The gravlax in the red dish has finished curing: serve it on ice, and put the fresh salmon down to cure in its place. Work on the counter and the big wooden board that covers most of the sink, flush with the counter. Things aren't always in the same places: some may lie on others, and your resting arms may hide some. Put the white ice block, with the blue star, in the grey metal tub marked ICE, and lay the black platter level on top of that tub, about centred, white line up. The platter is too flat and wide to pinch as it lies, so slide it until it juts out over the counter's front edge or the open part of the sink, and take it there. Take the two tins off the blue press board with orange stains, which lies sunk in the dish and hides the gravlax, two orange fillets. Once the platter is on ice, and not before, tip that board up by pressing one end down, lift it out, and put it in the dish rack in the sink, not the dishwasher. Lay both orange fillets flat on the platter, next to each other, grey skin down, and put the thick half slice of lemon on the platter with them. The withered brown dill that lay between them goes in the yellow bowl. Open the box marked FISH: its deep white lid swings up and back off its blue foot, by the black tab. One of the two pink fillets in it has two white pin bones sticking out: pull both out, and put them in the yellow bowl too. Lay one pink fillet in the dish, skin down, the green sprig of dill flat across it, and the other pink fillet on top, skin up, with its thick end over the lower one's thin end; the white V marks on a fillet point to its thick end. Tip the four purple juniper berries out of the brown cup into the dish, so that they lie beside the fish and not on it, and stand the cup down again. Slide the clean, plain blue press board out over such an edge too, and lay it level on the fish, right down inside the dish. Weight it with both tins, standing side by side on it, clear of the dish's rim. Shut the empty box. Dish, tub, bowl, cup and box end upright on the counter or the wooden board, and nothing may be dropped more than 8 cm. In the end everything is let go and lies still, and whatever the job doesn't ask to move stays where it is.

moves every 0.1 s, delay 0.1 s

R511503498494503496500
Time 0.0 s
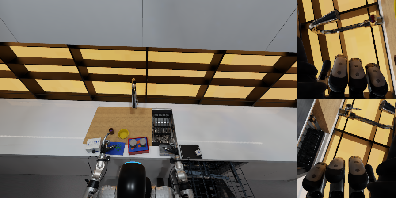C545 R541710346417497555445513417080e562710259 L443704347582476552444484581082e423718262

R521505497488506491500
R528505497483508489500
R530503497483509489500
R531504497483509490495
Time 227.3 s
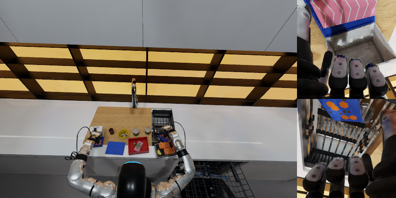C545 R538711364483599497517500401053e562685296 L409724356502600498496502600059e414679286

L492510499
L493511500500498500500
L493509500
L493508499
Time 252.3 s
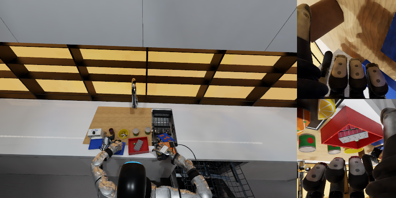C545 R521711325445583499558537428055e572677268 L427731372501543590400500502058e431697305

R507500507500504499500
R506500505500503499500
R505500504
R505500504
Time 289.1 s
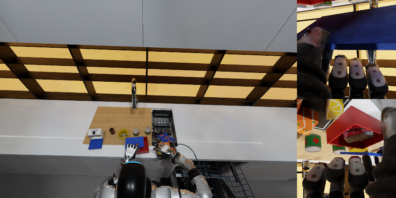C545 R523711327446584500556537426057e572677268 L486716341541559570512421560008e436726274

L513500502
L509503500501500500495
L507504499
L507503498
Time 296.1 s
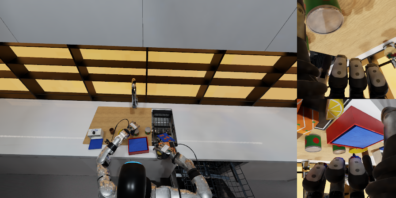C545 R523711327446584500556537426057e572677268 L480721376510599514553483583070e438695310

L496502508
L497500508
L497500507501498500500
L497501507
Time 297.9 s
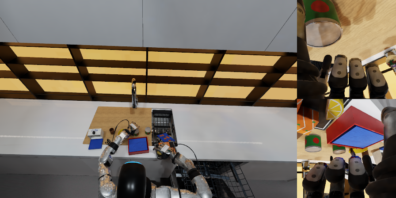C545 R523711327446584500556537426057e572677268 L479726378509599513552484584070e441696311

L500497502
L500497501
L500497501
L500497501
L500497501
L500497501
L500497501
L500497501
L500498501
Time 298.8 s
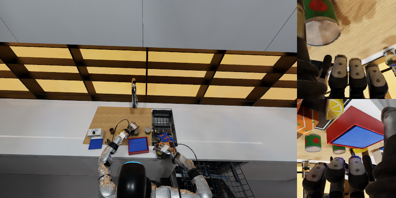C545 R523711327446584500556537426057e572677268 L479726379509599513552484584070e441695311

hold
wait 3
L501507501
L501514502
L501518502
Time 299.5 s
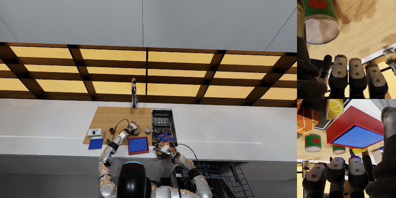C545 R523711327446584500556537426057e572677268 L479726379510598514551483584070e442695312

L500522501
L500516500
L499510499
L499506498498500501466
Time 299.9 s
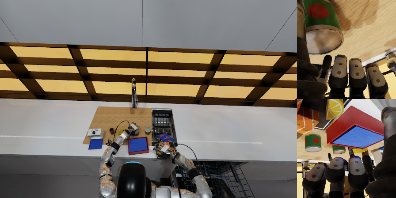C545 R523711327446584500556537426057e572677268 L479730380510598515551482584070e444697312

L500505498498501501466
L500505498498500501485
L499505498499500501489
L499505498499500501489
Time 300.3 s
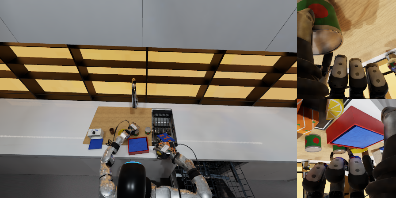C545 R523711327446584500556537426057e572677268 L479731380510598514551483584051e444697312

L500505498499500501489
L499492498
L499479498
L502467498
L505461498
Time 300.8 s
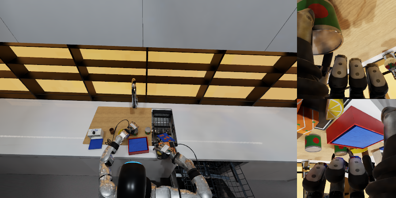C545 R523711327446584500556537426057e572677268 L478727380508599513551485585051e442695312

L511466486499505499490
L516472473499508499490
L522481465500511499490
L524487462500512498490
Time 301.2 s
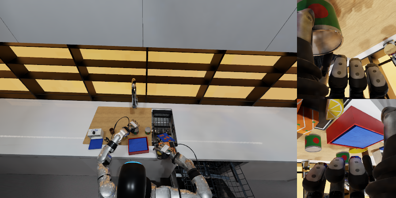C545 R523711327446584500556537426057e572677268 L481716375508599513556485582051e439692311

L522492465500511498490
L520492467500510498490
L517492471500509499490
L514493475500508499490
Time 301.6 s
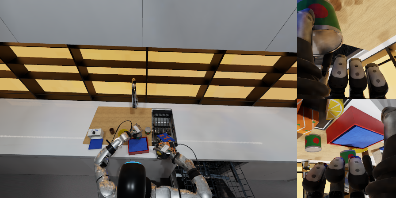C545 R523711327446584500556537426057e572677268 L487713363510599511566485574051e435694309

L512495479500506499490
L508497484499504499490
L505502491
L501507496
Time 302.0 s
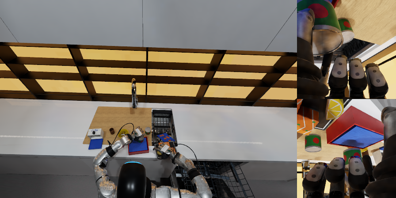C545 R523711327446584500556537426057e572677268 L491712357511599511571485569051e434694308

L500510498
L501509499
L501509500501501499490
L501509500
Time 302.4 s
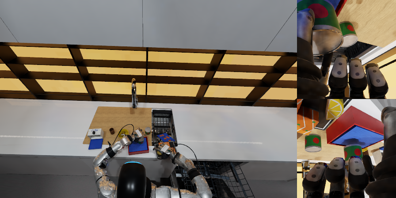C545 R523711327446584500556537426057e572677268 L491714356512599510571485569051e433696308

L501509499
L500506500
L500503500
hold
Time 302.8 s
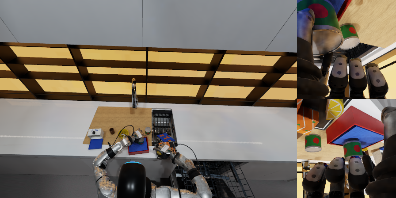C545 R523711327446584500556537426057e572677268 L492716356512599510572484568051e433697307

hold
L501507501
L501513502
R499487503 L500510502
R499475505500501499500 L500505502
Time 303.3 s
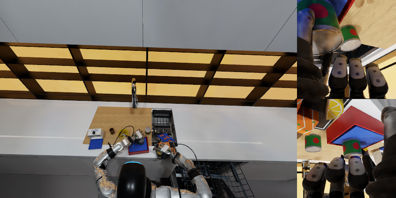C545 R523711327446584500556537426057e572677268 L492719356513599510572484568051e433698307

R495481519501505496500 L500503500500500500520
R491494531501508493500 L499503500500499500520
R490506535500510492500 L499502500500500500511
R496518534496512489506 L500502499
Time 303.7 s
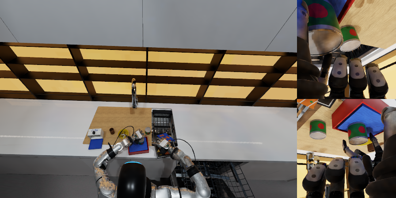C545 R520704335449586506554537425057e571680273 L492719356513599511571483568064e434698307

R496520535497513488506 L500502499
R496518537498512488500 L499502499
R497518538499513488505 L498493498
R497517540500513488505 L497484497
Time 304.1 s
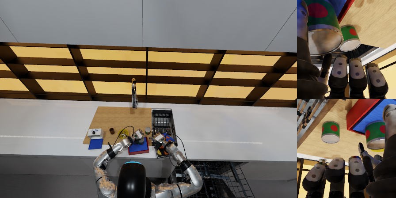C545 R516709347460591509548529417061e568688284 L492719356513599511572483568064e433698307

R497515539500512488500 L497477496
R497513540501512488500 L489481495
R497513540501512487500 L479486494
R496512540501512488500 L475489493
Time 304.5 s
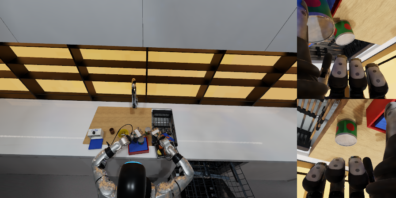C545 R513714360472595512540523411064e560692296 L488712356512599512571483568064e431695306

R497511540501512488507 L471496492
R497511540502512488507 L468501492
R498509537502511488500 L469502493
R501505527502508491500 L480500495
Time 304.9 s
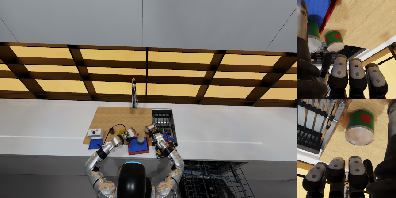C545 R509719373485598514531518407069e550693306 L477711354511599512571484569064e424693301

R503504518503505493500 L483501496
R501503512503502495500 L483502497
R497502510503500496500 L483503497
R496499509503500497500 L486502498
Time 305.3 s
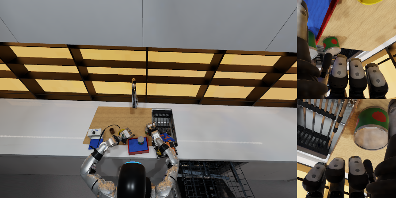C545 R510723378492599514525515404069e543693309 L470711353512599512572483568064e420691297

R496498508504500497500 L488502498
R496497507504499497500 L489502498
R496496507504499497500 L490502498
R496496507503499497500 L491502498
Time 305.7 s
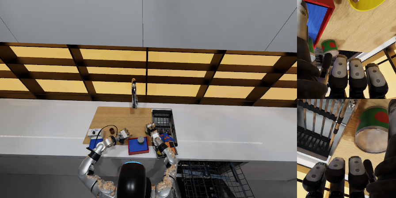C545 R510726380493599514524515404069e541693310 L466711353512599512572483567064e418690295

R495496506503499497500 L491502498
R495495506503498497500 L492502498
R495494505503498498500 L494501498
R495492504504498498500 L497501499
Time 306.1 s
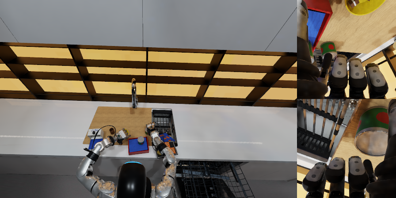C545 R510727381494599514523515404069e539694311 L463711353512599512572483567064e418690293

R495492503504498498500 L498501499
R495492503503498498500 L498502499
R496493503503498498500 L499502499
R496493502503498498500 L499501499
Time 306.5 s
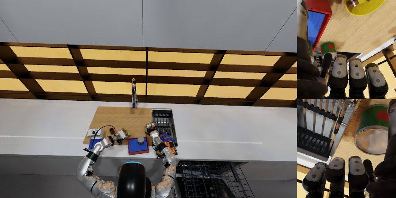C545 R510727381494599514523515404070e539694311 L463711352512599512572483567064e417690293

R495492502503498498500
R495492502503498498500 L498501499
R497493503503498498500 L498501499
R496493502503498498500 L499501499
